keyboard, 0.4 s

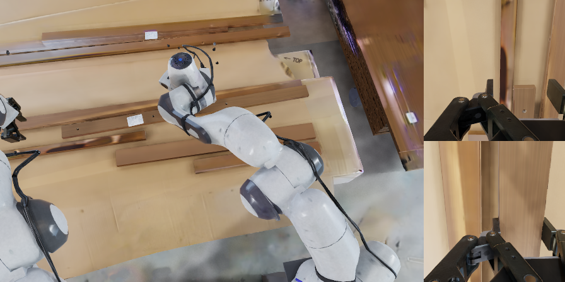R -96 1192 581, -1 100 1, 19 1 -98, 49. L -635 1042 440, 0 100 0, -16 0 99, 64. Camera 1260, 0 93 36, 100 0 0

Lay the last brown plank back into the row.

R> f4 x40
